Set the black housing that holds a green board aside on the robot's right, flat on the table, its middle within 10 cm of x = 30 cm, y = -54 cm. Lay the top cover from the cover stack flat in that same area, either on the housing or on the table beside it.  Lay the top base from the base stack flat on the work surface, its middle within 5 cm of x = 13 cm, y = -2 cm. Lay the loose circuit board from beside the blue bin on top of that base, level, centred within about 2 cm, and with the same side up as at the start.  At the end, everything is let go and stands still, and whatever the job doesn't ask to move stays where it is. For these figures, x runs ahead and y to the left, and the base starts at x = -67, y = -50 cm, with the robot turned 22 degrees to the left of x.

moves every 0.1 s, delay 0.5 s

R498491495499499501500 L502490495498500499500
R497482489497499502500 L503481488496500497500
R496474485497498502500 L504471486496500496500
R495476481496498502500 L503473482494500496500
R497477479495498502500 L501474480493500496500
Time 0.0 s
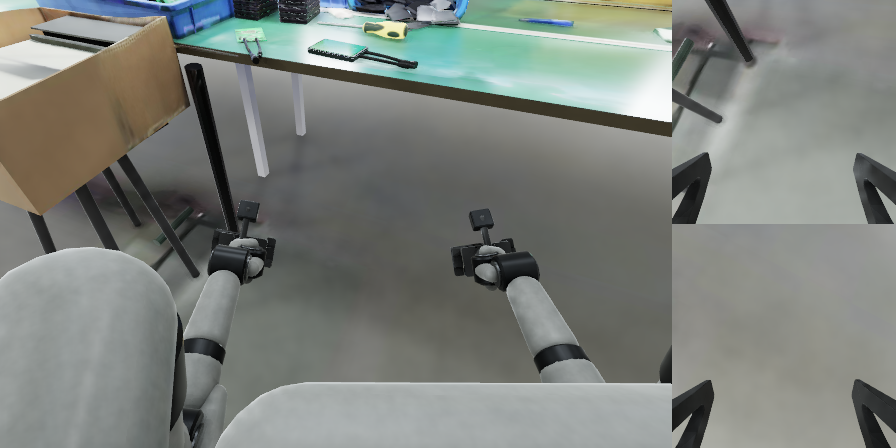C546 R585661379513569571597477504089e574604264 L444656383486564575597523498089e453604266

R496476480495498503500 L503472481493500496500
R496474481495498503500 L503471482493500496500
R496475481495498503500 L503471482494501496500
R495475482496498502500 L502469484495501496500
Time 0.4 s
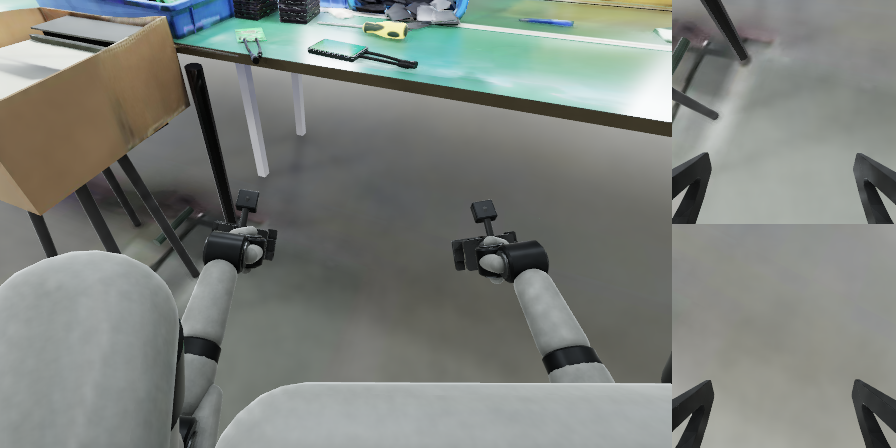C546 R582651375509572569598481507089e577604261 L447645379490569572598518497089e452604264

R495474482496497502500 L502468484494501496500
R494474481495497503500 L503467487495501496500
R496473482495498502500 L503464489496501497500
R495472484496498502500 L503464490496501497500
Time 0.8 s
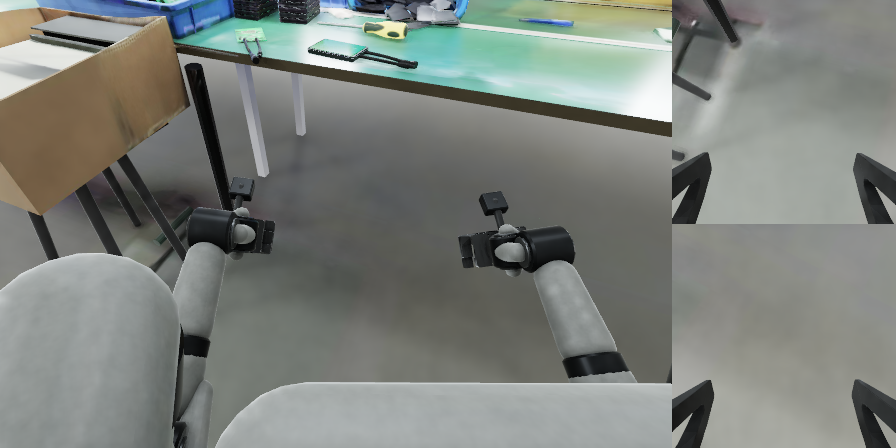C546 R580641369504576565599486509089e579604257 L449636373494575565599512495089e450604263

R495471485497497502500 L500463491497501499500
R497468488498497502500 L493465492499502500500
R498478492 L494477493496499501500
R499476492498499500500 L497476495498500500500
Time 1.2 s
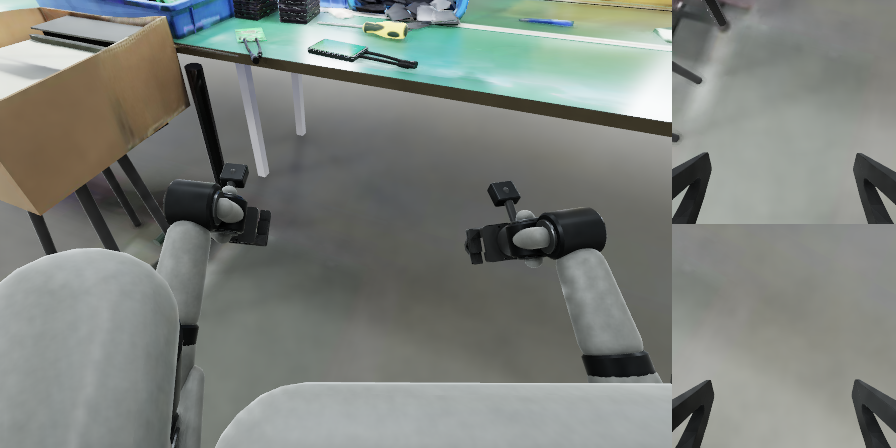C546 R578631361499580560599492513089e582603256 L451624366500581559600505493089e448602265

R500484493e509467492 L498483494496499500500
R499477493498498500500e511465495 L499478494496499500500
R501472492497498500500 L500473493496500500500
R501466491498498500500 L499468494499502500500
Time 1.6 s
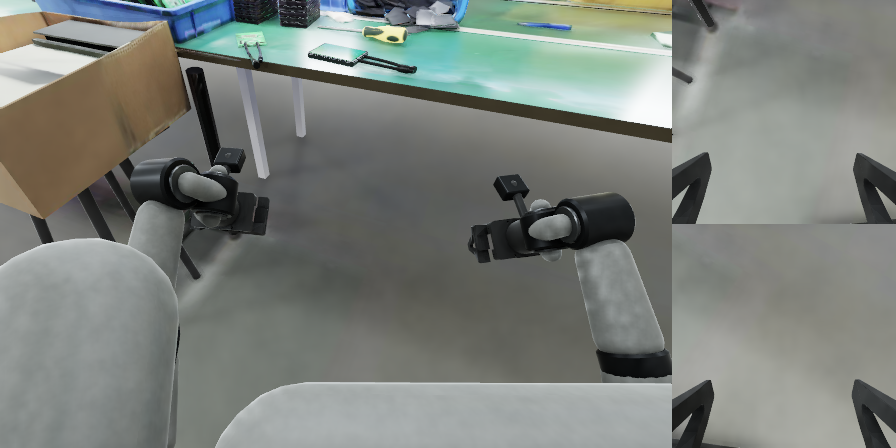C546 R576621357495582557599496515089e583600256 L452613365505582557599501489089e442595269

R500476495 L498477495497499501500
R499477495499498499500 L497475495497498502500
R500474494498498500500 L497471495497499501500
R499467495 L499468495499502500500
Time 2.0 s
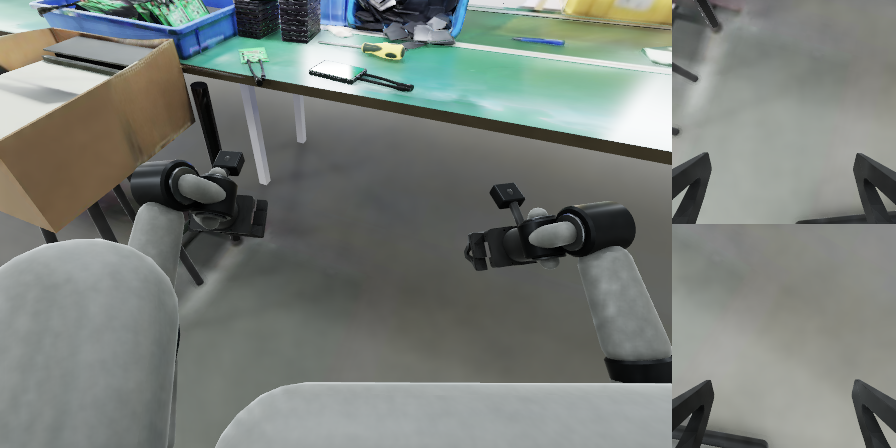C545 R577626351491584553598499519089e588600251 L455615361506583555599500490089e445596264

R499476496e510464497 L499477496498500501500
R500476497499498499500e512463497 L497475497498499502500
R504473497 L497470497
R502466499499498499500 L498467496
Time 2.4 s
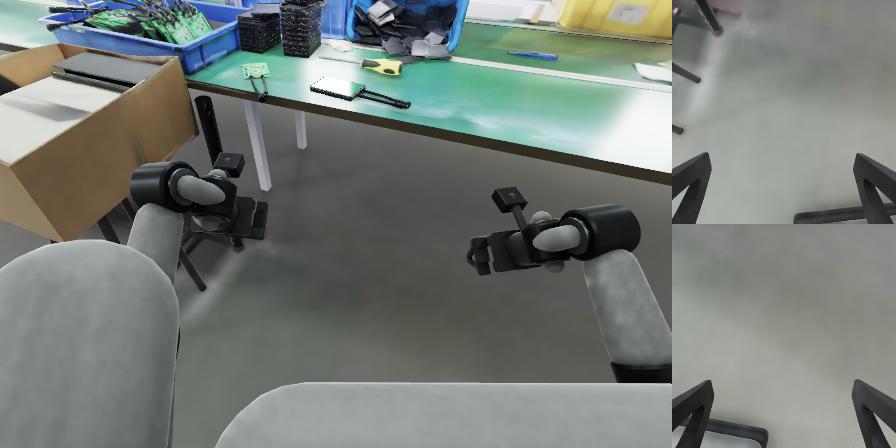C546 R576628352491585553598499519089e587601253 L453618363506583555599500489089e443598267

R501465498 L498465496498500501500
R501464498500498499500 L496464497499502500500
R500474500 L496474497497499501500
R501475499500498499500e510462498 L496474497497498502500
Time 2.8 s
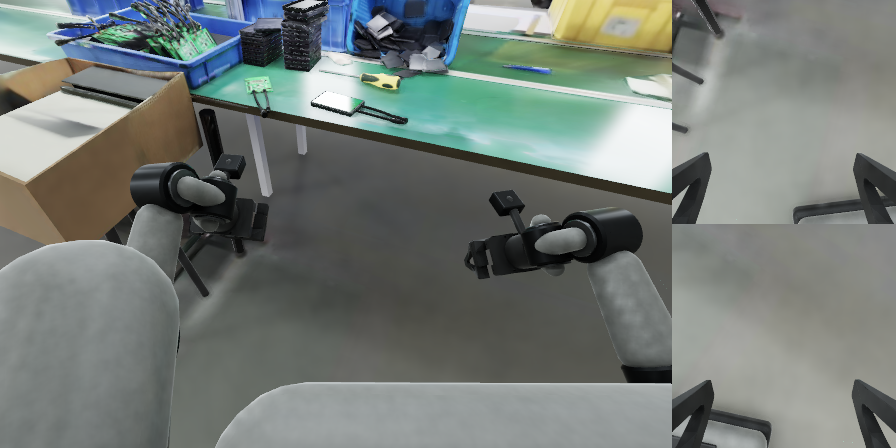C546 R574627349488585551598500522089e590597251 L452615360506584554599501489089e441594264

R501471499e511461500 L496470497498499502500
R502465499500498498500 L499465496
R502464500 L498465497500502500500
R502475501 L499474497498500501500
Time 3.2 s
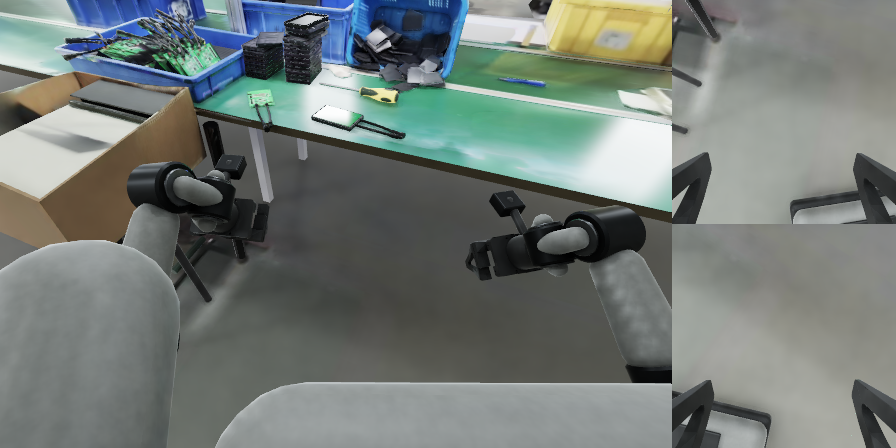C546 R576630351487586550597500524089e593600253 L454619362508584554599499487089e443598266

R500475501500498499500 L497474497497499502500
R501471499 L498469497
R501465499500498499500 L498465497
R500464499500497499500 L498463497498500501500
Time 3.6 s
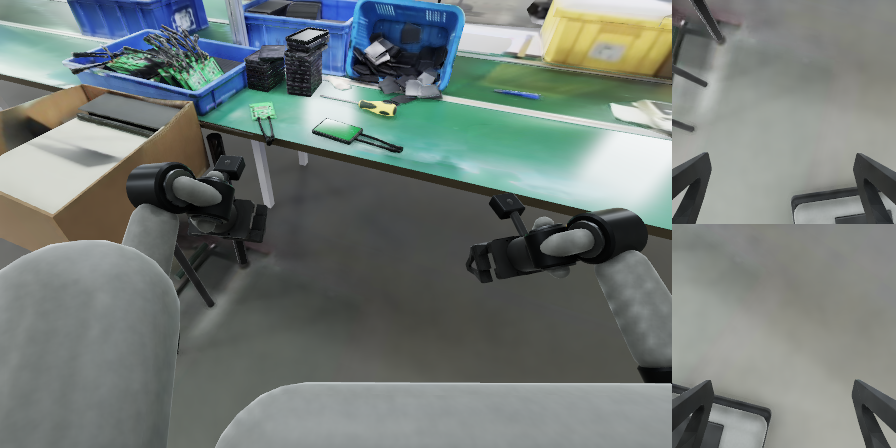C545 R577629352487586549597500525089e597596254 L455617364508584553599499487089e443596268

R500464499500497499500 L497462498500502501500
R501474500 L496471498498499502500
R500474499 L496470498498498502500
R501470499500498499500 L497468498
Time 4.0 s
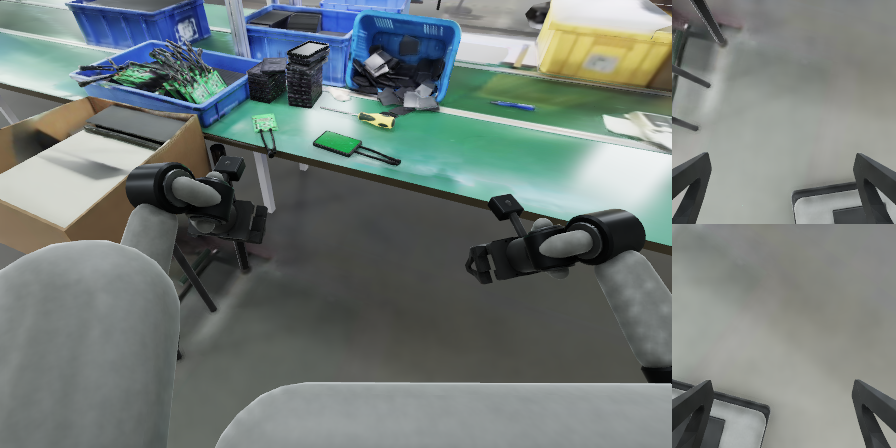C546 R573629351487586549596500527089e594594252 L451617362508585552599499486089e437594267

R500466499e509460502 L498465497498500501500
R500464499499498499500e510459502 L498464497499502501500
R501476500 L496474497498499502500
R503475501501499498500 L496472498498498502500
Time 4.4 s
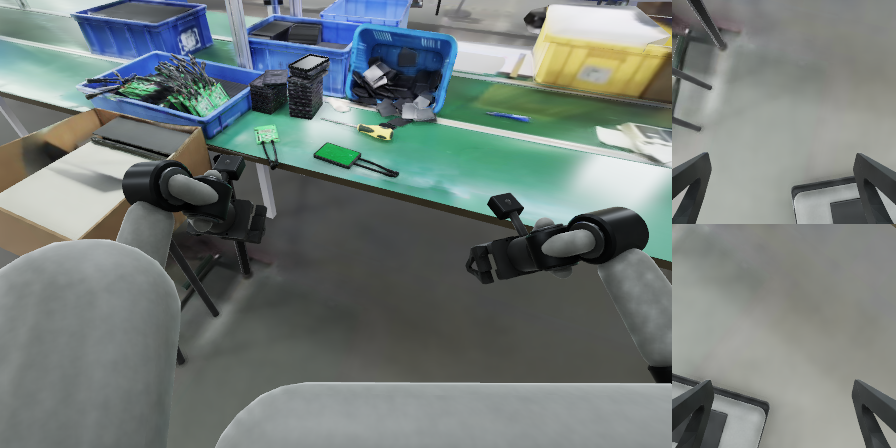C545 R576627355485586549596500529089e598591257 L453615366508585552599500485089e439592271

R502470500500498499500 L497469497
R502465499 L498465497
R500464499500498499500 L498463497498500501500
R500466499 L497464497
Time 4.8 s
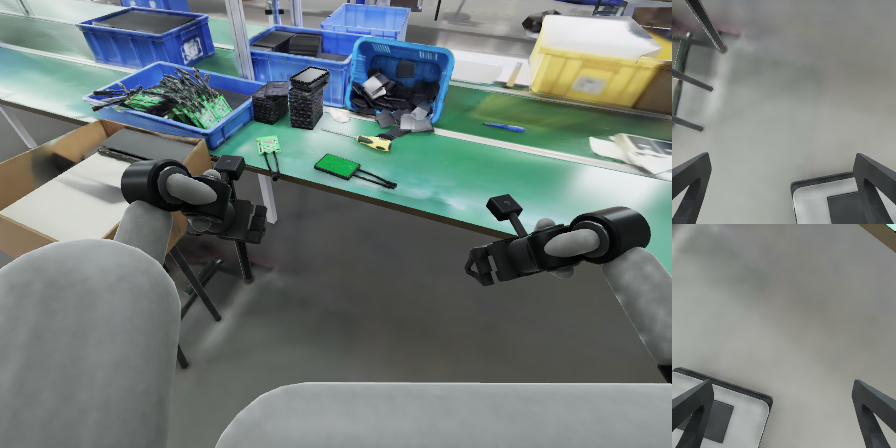C545 R576623350483586547595501532089e602585253 L454610360509585552599500484089e440587266

R500468499500497499500 L496464497498499502500
R500478499e507471500 L497475498
R501487501 L497485498498499502500
R501494500e504494501 L498494498e497495500
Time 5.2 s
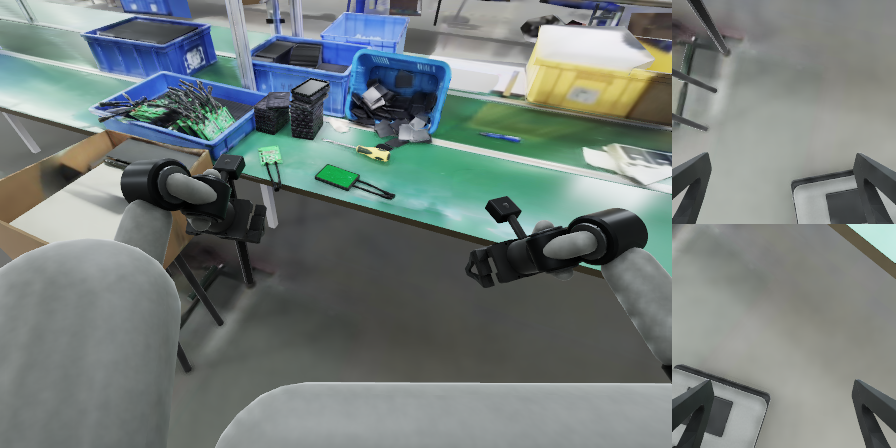C545 R572627354484587547595500532089e598587256 L451613366511585551598499482089e434590271

R500498499e504501502 L499500498e496502500
Re503504502 L498501498e496505500
Re502506502 L498500498e496506500
Re502507502 L498500499e496506500
